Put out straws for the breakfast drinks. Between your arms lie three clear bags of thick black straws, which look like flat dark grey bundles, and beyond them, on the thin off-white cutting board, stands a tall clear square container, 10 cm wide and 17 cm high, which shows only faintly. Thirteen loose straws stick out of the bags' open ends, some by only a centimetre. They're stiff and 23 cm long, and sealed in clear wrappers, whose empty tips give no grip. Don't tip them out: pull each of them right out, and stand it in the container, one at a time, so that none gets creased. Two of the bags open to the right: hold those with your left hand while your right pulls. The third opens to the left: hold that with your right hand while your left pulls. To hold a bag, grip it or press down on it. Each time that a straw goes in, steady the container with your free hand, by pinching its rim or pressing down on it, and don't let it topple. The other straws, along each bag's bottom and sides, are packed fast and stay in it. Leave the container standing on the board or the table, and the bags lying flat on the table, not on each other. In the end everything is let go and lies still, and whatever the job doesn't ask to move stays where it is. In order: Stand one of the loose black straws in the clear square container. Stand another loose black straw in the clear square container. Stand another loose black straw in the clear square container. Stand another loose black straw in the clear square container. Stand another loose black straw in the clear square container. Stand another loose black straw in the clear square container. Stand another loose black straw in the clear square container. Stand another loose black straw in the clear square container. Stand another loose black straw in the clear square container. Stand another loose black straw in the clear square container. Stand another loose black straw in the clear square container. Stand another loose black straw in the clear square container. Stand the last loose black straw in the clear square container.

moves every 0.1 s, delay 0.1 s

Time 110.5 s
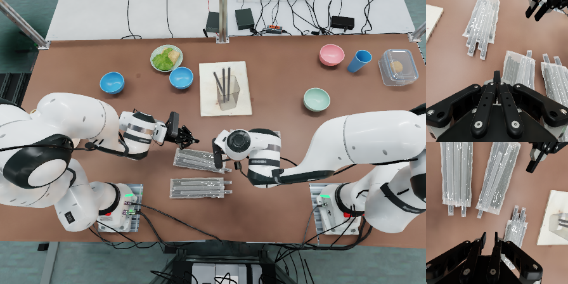C572 R520735305504599512492489599026e610599272 L476738325582556489504476403000e397597282

R488527472491518504500 L496495474
R490521478493514503500 L496496479501499501500
R491516482494511503500 L495497485501499501500
R491513483495510502500 L495498487501499502500
R492511484495508502500 L497497489
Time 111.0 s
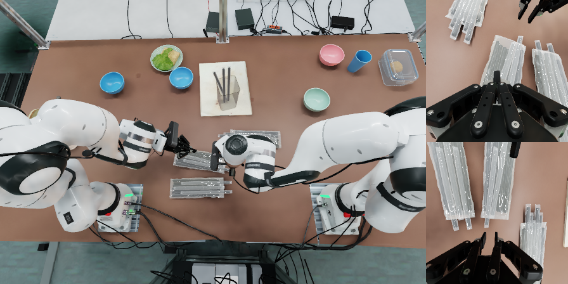C572 R517745298502600504511496599026e604602275 L473743315578561487505474404000e397597280

R493511486495506502500 L498496492501498500500
R494511489496504501500 L499496495501498500500
R495511490496503501500 L500496497
R495511491497503501500 L500497498501499500500
R495511492497502501500 L501498497
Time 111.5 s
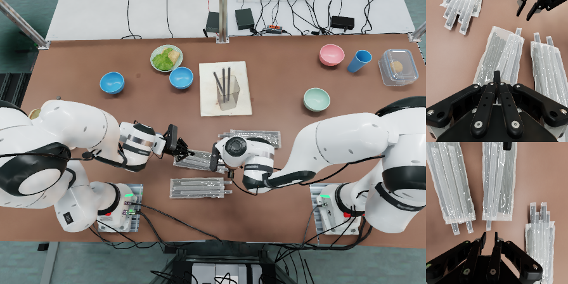C572 R517749296501600502516497599026e601604276 L470745313576563487506473404000e397597279

R495511492497502501500 L500499497501499500500
R495508493497502501500 L501499498
R495505494498502501500 L502498499
R495502495498502501500 L504497500
R495501495 L504496500
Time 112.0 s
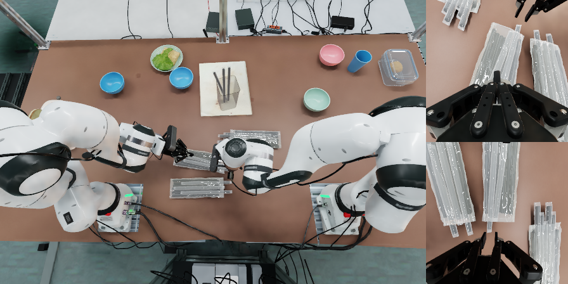C572 R516752296501600502516498599026e600605277 L469746312576564486506473404000e397597279

R495500495 L505496501
R496500495 L504496501
R496500495 L503496501
R497501496 L502496501
R498501497 L502496501
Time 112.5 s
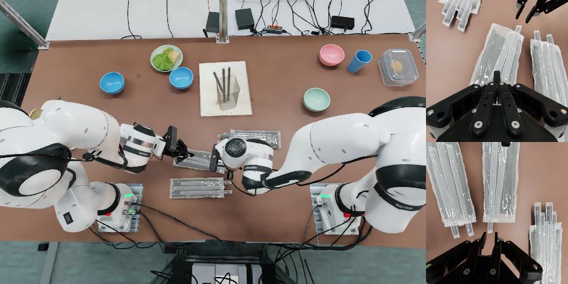C572 R516752295500600501518499598026e599605277 L470746312576564487506473404000e397597279

R499501498 L501496501
L501496501
L501496501
L501496501
L501497501
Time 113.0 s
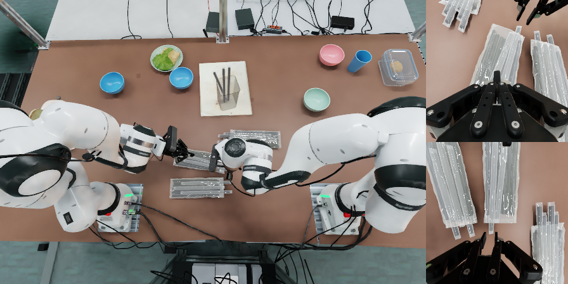C572 R515752294500600500519500598026e599605277 L470746312576564488506474404000e397597279

L500498500
hold
hold
hold
hold
R500508500500501500500 L496506497499500502500
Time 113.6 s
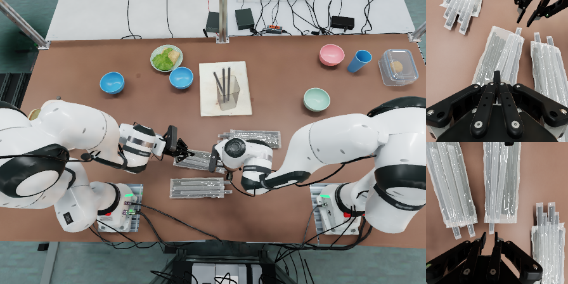C572 R515752294500600500518500598026e599605277 L470745312576563488506474404000e396596279

R500517500500503500500 L492512495498500503500
R498525500500504500500 L490515494498500504500
R497531501500506499500 L490517493497500504500
R493526503501505499500 L491519494497500504500
R488519506501504499500 L492520495497500504500
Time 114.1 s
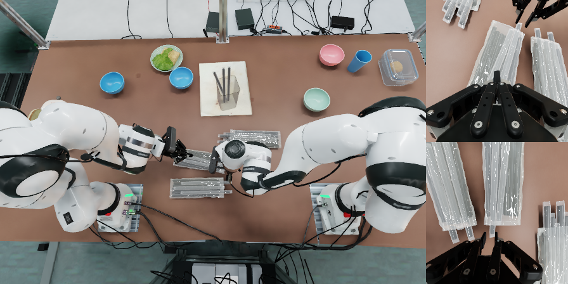C572 R515758293499600498520502598026e596608278 L468747311575565488507474404000e397596279

R488510506502503500500 L492520496497500505500
R492504506502503500500 L492521496497500505500
R496501504503502500500 L493519497497500504500
R499500504503502499500 L495518497497500504500
R501500503503502499500 L496515497498500503500
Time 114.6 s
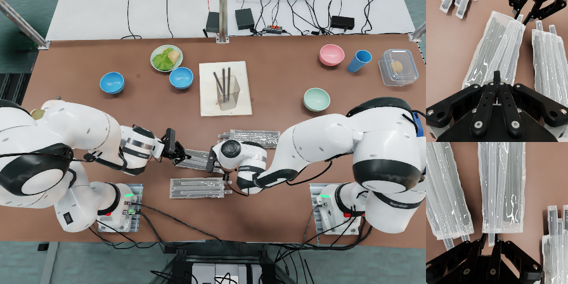C572 R512761294499600498522502598026e592611280 L465750310573567487508473404000e398597280

R501501503502502499500 L498513498498500502500
R502501503502501499474 L498512498
R502500503502500499474 L498512498
R502500503502500499474 L498512498
R502500502501500499491 L498512498
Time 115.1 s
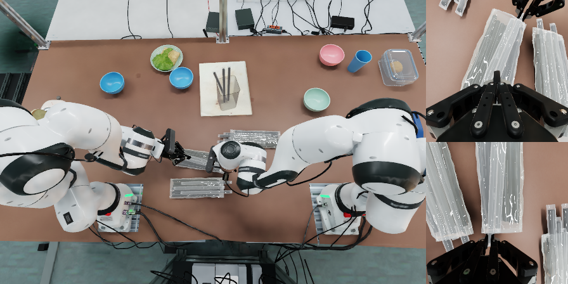C572 R512761294500600499524501597009e592611279 L465751310573567487509473404000e399597280

R502500501500500500491 L498512498
R501500500500499500491 L498511498
R504489497 L496511497
R506478493 L494511496
R517478492 L494511496
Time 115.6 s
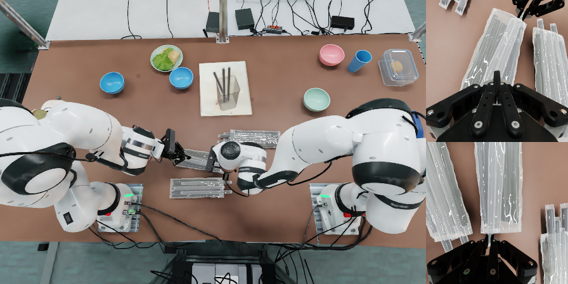C572 R512761295500600500524500597009e592611279 L465751309573567487509472404000e399597280

R528480490 L494510496
R541486487 L494510496
R551491485 L494510496
R554493485 L494510496
R555493486 L494510496
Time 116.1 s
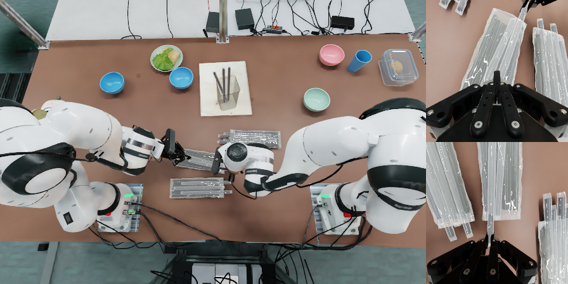C572 R520758292502600501523499597009e597606277 L465751309573567487509472404000e399597280

R556492489 L494510496
R556492492 L494510496
R556491493 L494510496
R555491493 L494510496
R555489491 L494510496
